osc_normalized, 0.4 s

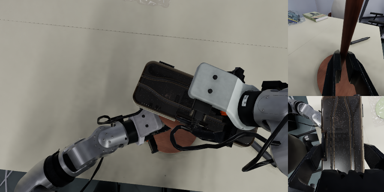R 260 -47 304, 13 56 -82, 97 -25 -2, 80. L 265 -26 119, 44 -85 -29, -89 -46 2, 11. Camera 146 30 833, 21 3 -98, 13 -99 0

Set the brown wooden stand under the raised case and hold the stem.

[-0.003, 0.000, 0.005, 0.003, -0.004, -0.001, 0.08, -0.017, -0.089, -0.040, -0.003, 0.001, -0.001, 1.00]
